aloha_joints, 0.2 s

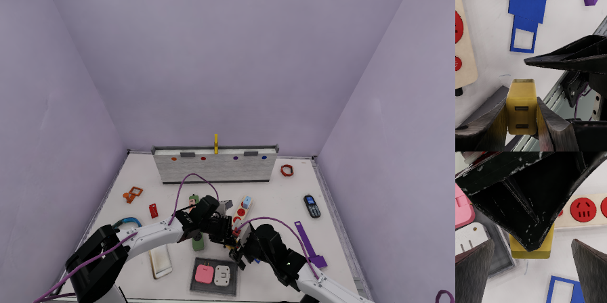R joints 41 61 26 0 -16 -12, 205 -75 103, 42 72 -54, 87 -50 1, 79. L joints -45 100 59 -8 30 -37, 219 -60 101, 5 -77 -64, -35 -61 71, 26. Camera -46 -24 880, 69 -1 -72, 1 -100 3
[-0.787, 1.746, 1.034, -0.134, 0.523, -0.646, 0.30, 0.722, 1.059, 0.446, 0.001, -0.276, -0.205, 0.91]

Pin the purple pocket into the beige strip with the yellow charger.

[-0.787, 1.746, 1.034, -0.134, 0.523, -0.646, 0.00, 0.704, 0.991, 0.439, -0.087, -0.290, -0.218, 0.92]
